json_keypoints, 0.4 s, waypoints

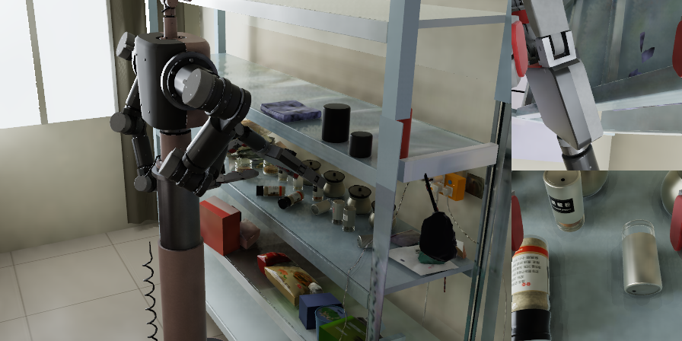R 464 -53 118, 76 23 -60, 28 -96 -2, 106. L 302 79 182, 68 -64 37, 9 57 82, 106. Base. Camera -515 -1774 869, 38 86 -34, 91 -41 0
{"right": {"points": [372.1, -81.4, 189.9, 446.3, 7.2, 119.2, 481.4, -113.7, 116.6]}, "left": {"points": [220.5, 155.1, 138.5, 307.6, 114.5, 234.0, 296.7, 43.4, 130.8]}, "base": [0.0, 0.0, 0.000]}

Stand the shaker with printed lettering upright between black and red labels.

{"right": {"points": [372.3, -81.7, 190.2, 446.5, 6.9, 119.5, 481.5, -114.0, 116.7]}, "left": {"points": [220.5, 155.1, 138.5, 307.6, 114.5, 233.9, 296.7, 43.4, 131.0]}, "base": [0.9, -18.1, 0.000]}
